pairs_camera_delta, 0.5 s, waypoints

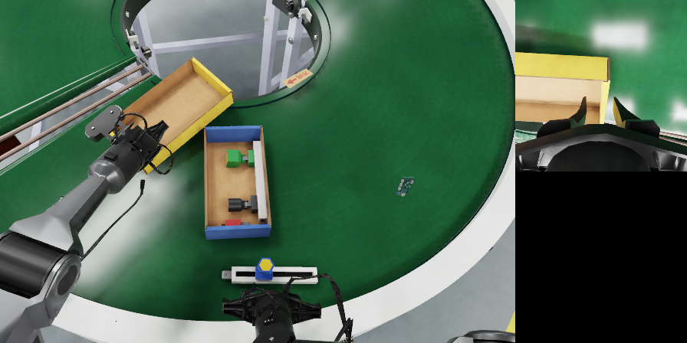R 20 219 756, -3 -14 99, 100 7 4, 51. L -265 -39 890, -30 0 96, -69 69 -21, 30. Camera 850, 5 -48 -88

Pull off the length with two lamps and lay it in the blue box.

R: position x=-4 y=-7 z=+3 rotation rx=+3.0 ry=-0.3 rz=-2.8 grip=-1 | L: position x=-13 y=-8 z=+0 rotation rx=+0.7 ry=-2.5 rz=+3.2 grip=-1
